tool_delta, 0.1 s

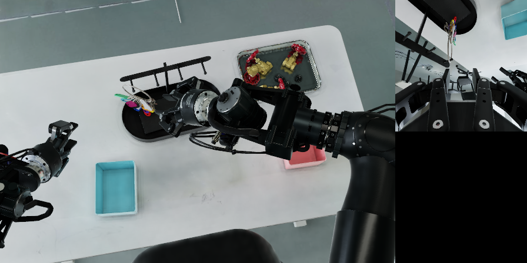R -76 915 370, -60 73 33, -41 7 -91, 39. L -308 1003 330, 23 68 70, 21 -74 64, 47. Camera 1194, 0 95 32, 100 0 0

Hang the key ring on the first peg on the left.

R503501501500501501501 L500500500500500500501
